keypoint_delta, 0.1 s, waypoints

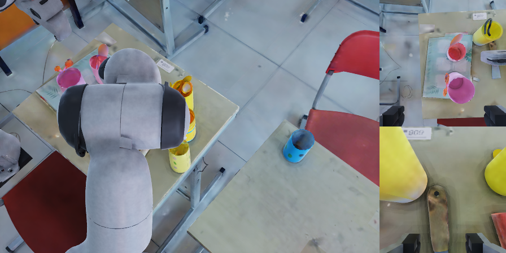R -157 1099 634, 17 96 20, 79 -1 -61, 43. L -392 835 715, 1 100 1, 76 0 -65, 78. Camera 1149, 0 90 44, 100 0 0

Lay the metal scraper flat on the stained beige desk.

R499509502499499505505499499 L500500500503500497497500503
